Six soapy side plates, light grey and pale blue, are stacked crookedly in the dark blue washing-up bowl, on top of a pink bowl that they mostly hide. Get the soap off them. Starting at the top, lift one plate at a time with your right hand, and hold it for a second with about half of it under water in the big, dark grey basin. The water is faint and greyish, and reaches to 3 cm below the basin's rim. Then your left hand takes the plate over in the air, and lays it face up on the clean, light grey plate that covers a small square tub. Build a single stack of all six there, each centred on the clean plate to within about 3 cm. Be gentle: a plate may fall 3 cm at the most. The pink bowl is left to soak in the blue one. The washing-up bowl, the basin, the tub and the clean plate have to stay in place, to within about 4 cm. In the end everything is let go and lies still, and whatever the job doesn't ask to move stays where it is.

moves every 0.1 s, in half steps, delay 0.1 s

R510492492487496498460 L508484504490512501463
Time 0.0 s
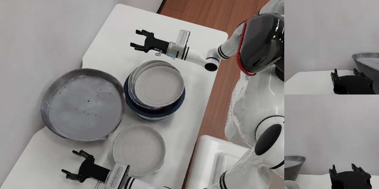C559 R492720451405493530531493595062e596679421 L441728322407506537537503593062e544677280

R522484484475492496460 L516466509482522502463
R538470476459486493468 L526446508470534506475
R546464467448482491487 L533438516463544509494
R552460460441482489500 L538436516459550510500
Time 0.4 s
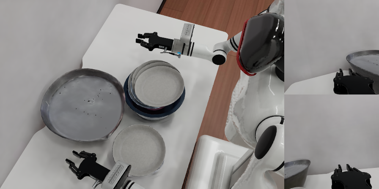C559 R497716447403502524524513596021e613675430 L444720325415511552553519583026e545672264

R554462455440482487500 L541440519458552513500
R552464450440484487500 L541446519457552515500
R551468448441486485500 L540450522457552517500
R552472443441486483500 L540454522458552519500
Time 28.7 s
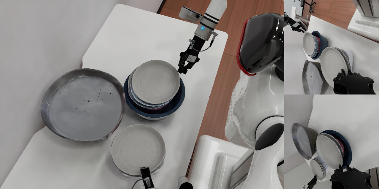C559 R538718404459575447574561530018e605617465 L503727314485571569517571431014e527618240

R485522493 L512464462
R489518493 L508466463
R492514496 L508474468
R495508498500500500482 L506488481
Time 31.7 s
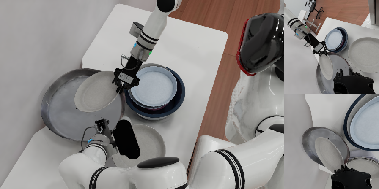C559 R480704372456579458589535471004e549599425 L476696339501574567530564429025e509596270

R451568477496514476498 Le498492513
R475564490497510480498 L499498504
R485548493500506487498 L499498504
R493524498500504494498
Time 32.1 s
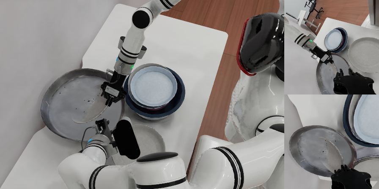C559 R472717368464584460590520462004e541610411 L476696339501574567530564429025e509596271

R497506499
hold
hold
hold
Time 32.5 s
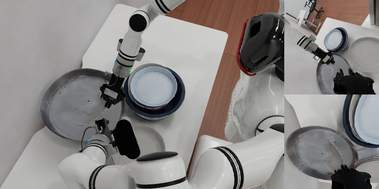C559 R471718368465585460590518461004e541613409 L476696339501574567530564429025e509596271

hold
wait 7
R504486505498492507498
R509472507498486511498
R514452514498480518498
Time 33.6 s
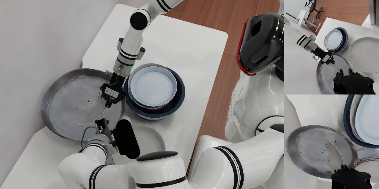C559 R472717368465584458591521464004e542612412 L476696339501574568530564429025e509596272

R517440513497474522498
R524440513496470525498
R533446509497468527498
R544460504498468524498
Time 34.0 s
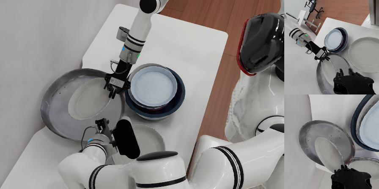C559 R476706371461577449592535483004e547607426 L476696339501574568530564429025e509596272

R550470497498466524498
R552484490500468523498
R552492490501472521498
R543494489501478515498
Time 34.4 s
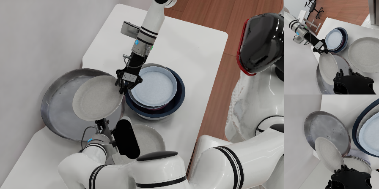C559 R486701370461570440586551504004e554608440 L476696339501574568530564429025e509596272

R531496493500484511498
R514496497500490506498
R504498499
R497496499
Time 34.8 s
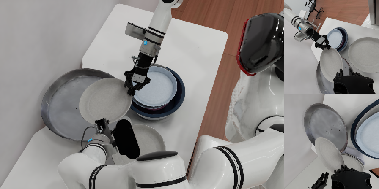C559 R492701369464568436582556512004e558610444 L476696339501574568530564429025e509596272

hold
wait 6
L498510513499500504500
L499522526500500506500
L501528534
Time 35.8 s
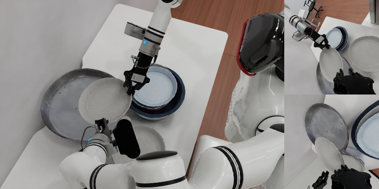C559 R492700369463568436582556513004e558610444 L475698341499574567529565429025e509596272

L503532531
L500528523
L498520520
L497510510501498502475
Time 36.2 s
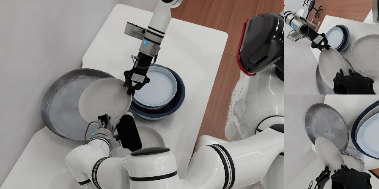C559 R492700369463568436582556513004e558610444 L476703346499574567528565429025e507600275

L499504503501498502475
L500500500500500500485
L500500500500500500495
L500500500500500500495
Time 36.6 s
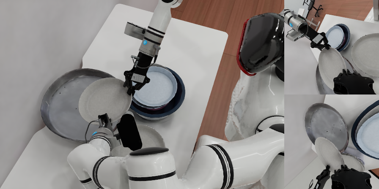C559 R492700369463568436582556513004e558610444 L476704347498574568528565429005e506601275

L500500500500500500495
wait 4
R500500500500500500516
R500500500500500500516
R500500500500502500513
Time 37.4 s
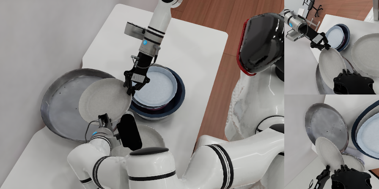C559 R492700369463568436582556513011e558610444 L476704347499574567528565429005e506601275

hold
hold
hold
hold
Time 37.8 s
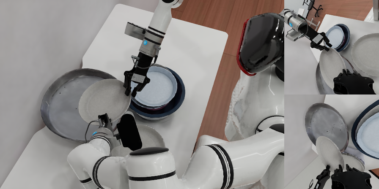C559 R492700369463568436582556513018e558609445 L476704347499574567528565429005e506601275

R514480510
R528458520
R556476527499506503500 L514504485
R580504529496514501500 L527508469501500504496
R599530528496518499500 L544516450500498506496
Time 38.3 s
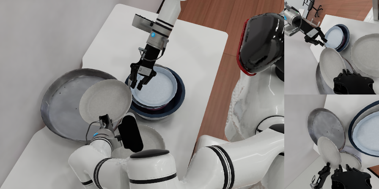C559 R499696373460567438581557509018e566606450 L477704346498573568526566429005e507601272

R593534528494520502500 L553518441502496506496
R592542527494522500500 L566522428502498506496
R587546529494522502500 L571526419502498506496
R580548527494522502500 L574528416502496506496
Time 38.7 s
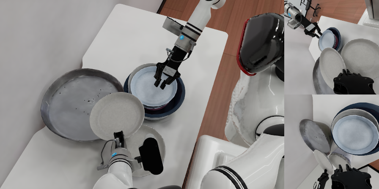C559 R518704379451565442581558496018e583615461 L488708333494572569522568430005e513601259

R575550526494522500500 L576526416502496506496
R567550521494520502500 L564540428501496504496
R561554523494518502500 L553552441501496504496
R547544517494514502500 L531560468503496503496
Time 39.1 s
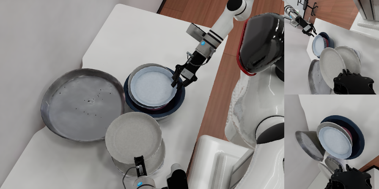C559 R533714385442562447579559483018e606631464 L501715318489571569518570431005e523606245

R533534516496512501500 L514562485503496501496
R515516505498506501500 L502546499
R504504501 L501532502501500502496
L499516504
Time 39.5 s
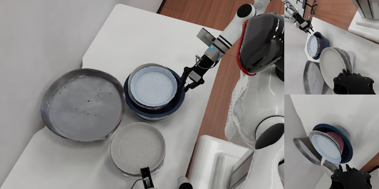C559 R538720388439561450578558476018e621638460 L504726315487570570518571432005e526616241

L501506502
hold
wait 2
R491508499 L500500500500500500514
R483518500497500499500 L500500500500500500510
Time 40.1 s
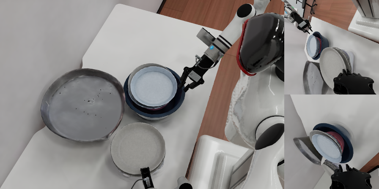C559 R538720387439561450577559476018e621638460 L504727315486570570517571432005e526618241

R478524499 L503492490500500500507
R480524498 L504482482
R482522498 L508472469
R484522497 L512464462
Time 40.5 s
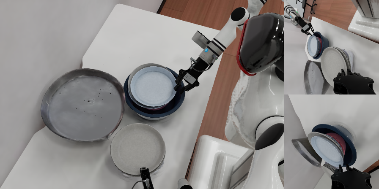C559 R534725388439561449578558476018e617642459 L503724313486570570517572432014e527616240

R487516498 L511468464
R490512497 L510474469
R495506498498500501482 L509488484
R499502498498500501482 L506498494
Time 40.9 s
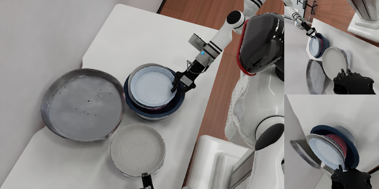C559 R532728387439561449578558476014e615645458 L505718307486570570517572432014e529609239

R500500500500500500492 L506502498
L504502499
L504502499
L504502499
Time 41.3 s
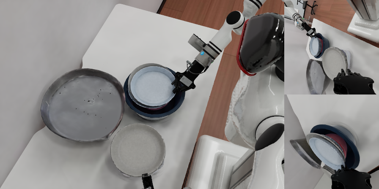C559 R532728387439560449577559476003e615645458 L505718306486570570517572432014e529609239

hold
hold
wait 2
R500482500497500499499 L491488510497500497512
R500462500497498497499 L480476522496500495512
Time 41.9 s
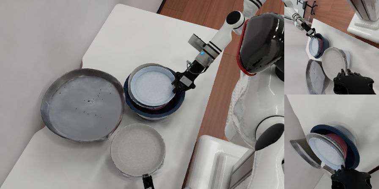C559 R532727387439560449578558475003e615644459 L505718306487570570518571432016e529608240

R490432497495496498499 L463460539496502495508
R483414495494496496499 L457456545494504494500
R452422485493500492499 L447452555492506494500
R427438473492504490499 L446452557492506494500
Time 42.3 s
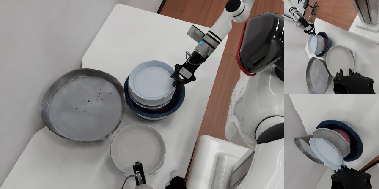C559 R529714387442561446580553473003e607633463 L499711314491574567523567429025e523600247

R406460463492508490499 L443454561492506494500
R400476459492510488499 L444456562489504493500
R396484458492512488499 L445460566491506493500
R396482458494512489499 L443462567492506494500
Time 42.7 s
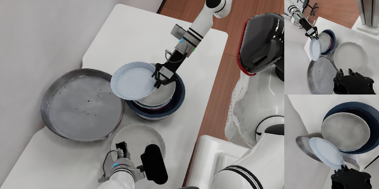C559 R511707380443562446582543463003e582623460 L488703325498578562528560425025e516593261

R396482458493512487499 L446470564491506493500
R393482457493512487499 L450472562492506494500e472494593
R395484457493512487499 L462480548494504496500e479498578
R397484456492510488499 L470484536494502496500
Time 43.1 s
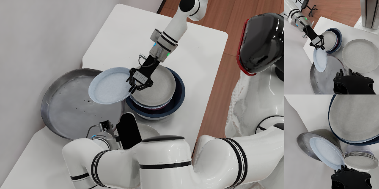C559 R489703372444565448582532452003e561616448 L478697337504582557530554421025e510591276

R401506461490512484499 L485492516
R405526466489512481499 L493496509
R431554474488510479499
R451570481491508480499
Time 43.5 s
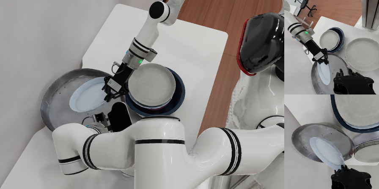C559 R470706365448567448579516441003e547613430 L476696341506583556530552420025e508591283

R476568492492504484499
R485550493494500489499
R494528500498500494499
R501510497
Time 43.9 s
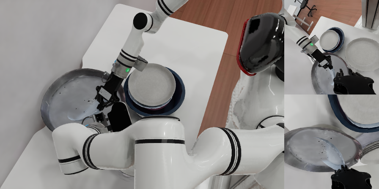C559 R465717364453570446578504438003e543623419 L476696341505583556530552420025e508591283

hold
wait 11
R507486502499492504499
R513472506500484511499
R519452517500476519499
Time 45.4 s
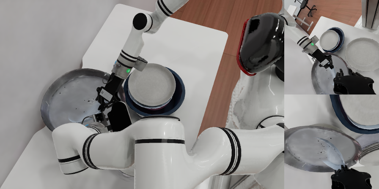C559 R466717363454569444581506442003e543623420 L475696341505583556530552420025e508591283

R526440518500468523499
R533438516500464523499
R541444513500462523499
R553458507502460523499
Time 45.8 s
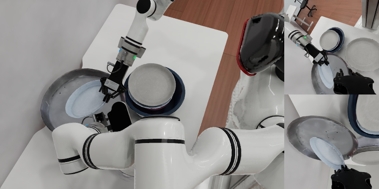C559 R472706366458562434591522464003e547620430 L475696341505583556530552420025e508591283

R565472502504460522499
R571484496504462518499
R570490494505464515499
R556492495505472513499
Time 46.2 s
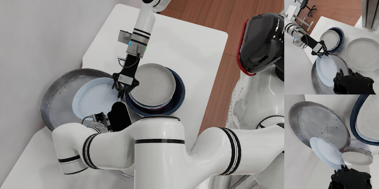C559 R485701366470560426593537492003e552618437 L475696341505583556530552420025e508591283

R542494498501480510499
R520496502499490504499
R505498502
hold
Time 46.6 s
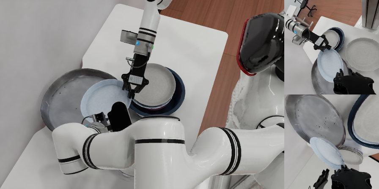C559 R492700365476559423590542504003e553618440 L475696341505583556530552420025e508591283

hold
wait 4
L500512511
L497526522498502501500
L499536528
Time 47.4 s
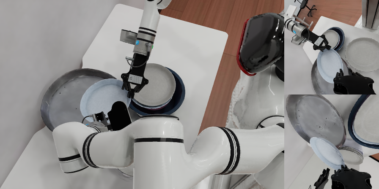C559 R492700366476559423590542504003e553618440 L475697342506583555530552420025e508592284

L501538525
L502532518
L501524515
L499512509500498500474
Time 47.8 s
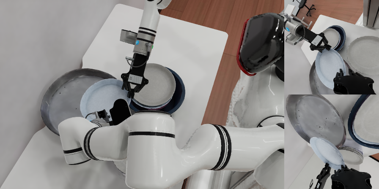C559 R492700366476559423590542504003e553618440 L476704347506583555529551419025e506596287

L499506503500500500474
L500502500500500500486
L501502497499500498495
L501502497500500500495
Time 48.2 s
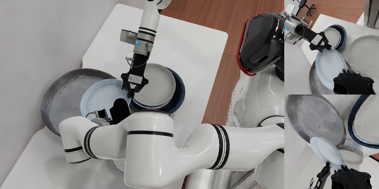C559 R492700366476559423590542504003e553618440 L475704348506583555529551419006e505597288

L501502497500500500495
hold
hold
hold
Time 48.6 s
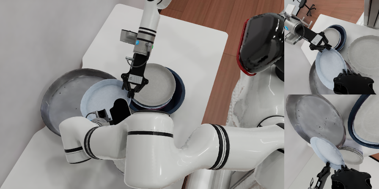C559 R492700365476559423590542504003e553618440 L476705348506583555529551419006e505597288

hold
R500500500500500500514
R500500500500500500514
R500500500500500500511
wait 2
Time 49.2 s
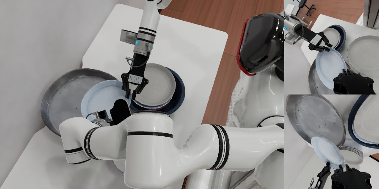C559 R492700365476559423591542504015e554617440 L476705347506584555529551419006e505597288

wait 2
R512476509
R524452519
R546470545510498509500 L512504487501500502495
R563504565519494517500 L526508472501500504495
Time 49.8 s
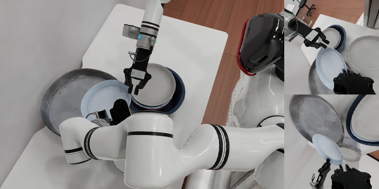C559 R495695368475559424590544505015e557613444 L476705347506583555529551419005e506597287

R576532577522494520500 L543512453502498506495
R574536576523494522500 L552514443503498508495
R576540575522494520500 L565518432505498507495
R572540572522494520500 L571520426505496509495
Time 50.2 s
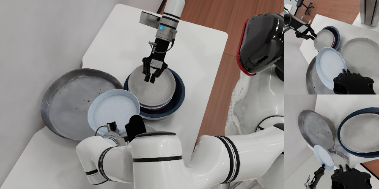C559 R509700383469567432582555517015e571608454 L484708337501583556525554420005e509594276

R568546571522496520500 L576522420503494509495
R565546568522496520500 L576522420503494509495
R560550568522496520500 L566532430505496509495
R557550565522494520500 L556544438505494507495
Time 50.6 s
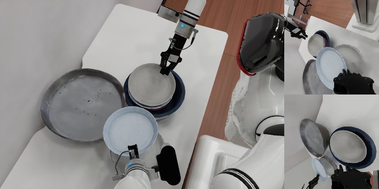C559 R523709398461571442571563530015e587610462 L498712322493581558520558421005e517597256

R554552562519496519500 L535552460504494505495
R548552557519496517500 L517556481503496503495
R540544545515498512500 L504544499
R528532532510498511500 L500532500
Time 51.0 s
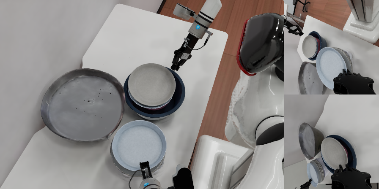C559 R533720410454574450561567543015e602617465 L504723315489579560519561423005e523607244

R514516516505500507500 L497514503
R506506504 L499504503
hold
hold
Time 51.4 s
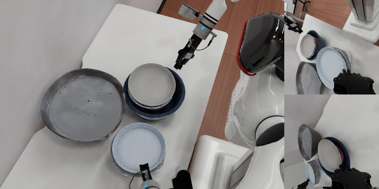C559 R536723413451574453559567545015e608620465 L504726315489579560520561423005e523611244

hold
R493510492 L501498502501500502514
R485518488 L501500502501500502509
R481522488499500498500 L504490492500500500506
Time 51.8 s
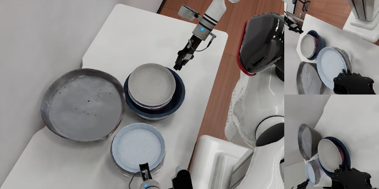C559 R535724412451573453558568545015e607622465 L503726315488579560519561423010e524611243

R480524490 L504480486
R481524490 L506466475
R484522491 L508458468
R487516494 L506462468
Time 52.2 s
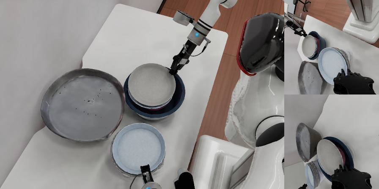C559 R531728410452574452559567545015e603626465 L504722313488579560519561423014e525607243

R490512495 L503470473
R495508498500500500485 L502484487
R500504500500500500485 L501494496
R501502502500500500494
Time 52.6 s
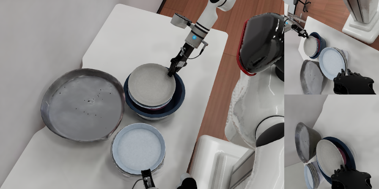C559 R529730409452574452559567545005e601628464 L505716308488579560519561423014e528600243

hold
hold
hold
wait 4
R501482497499502498498 L491490510501500497512
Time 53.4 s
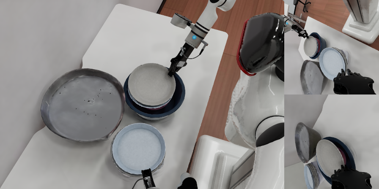C559 R529730409452573452559568545003e601628464 L505716308488579560519561423014e528600243

R501464496497504497498 L481480519503500497512
R493434492496508495498 L463468532503502497508
R490418489494510494498 L457462539502500495500
R467416473495514491498 L448456550503502497500
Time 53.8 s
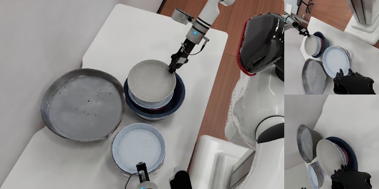C559 R529722408452574453563567540003e598620464 L501711312491578561523562425025e525597247

R449424463495520487498 L447458553504502494500
R425444450498518488498 L445462556504504494500
R416468449500518487498 L446464557504504494500
R410482445502518487498 L447468561504502494500
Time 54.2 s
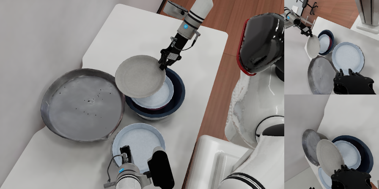C559 R517709400453577457574561528003e583604459 L491703323495577564526563427025e519593256

R408484446502520487498 L446470562504502494500
R408484446502520487498 L451476558504502494500
R407482446502520487498 L453480553504502494500
R406484444500520487498 L465486540502502495500e474508547
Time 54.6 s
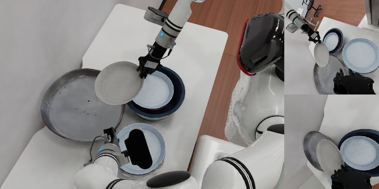C559 R499706389455582464584553515003e560595440 L480698334499575566530563429025e513594265

R406486444500520487498 L473490531503502497500e481506541
R414508450502518482498 L485494518
R419528452503518480498 L494498506
R442552463505514479498
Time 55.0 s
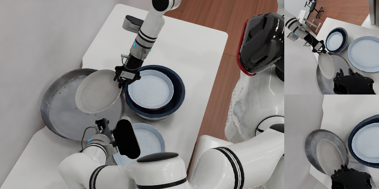C559 R481707379461587470591541500003e547593411 L476696339501574567530564429025e509596271

R461566474506510481498
R480560486505506485498
R488548491503504490498
R493524498
